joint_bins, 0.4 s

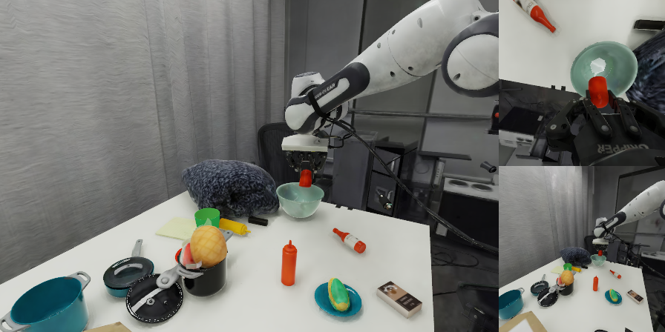R joints -19 51 -14 -69 1 127 49, 681 -407 148, 3 -23 -97, 97 23 -3, 40. Camera 368 447 487, 51 -80 -32, -84 -54 -1

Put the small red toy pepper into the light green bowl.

124 154 129 145 130 138 128 2
